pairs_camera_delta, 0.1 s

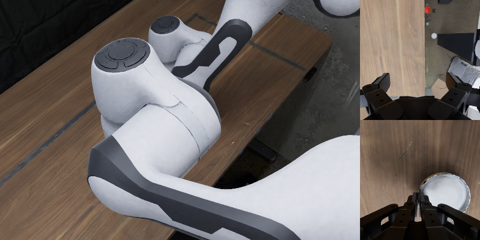R -38 -38 1173, -1 57 82, 79 51 -35, 4. L -73 118 722, -1 60 80, 77 51 -38, 85. Camera 976, 0 -59 -81

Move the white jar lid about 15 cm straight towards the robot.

R: position x=+10 y=+0 z=-12 rotation rx=-0.8 ry=+0.7 rz=+0.0 grip=-4
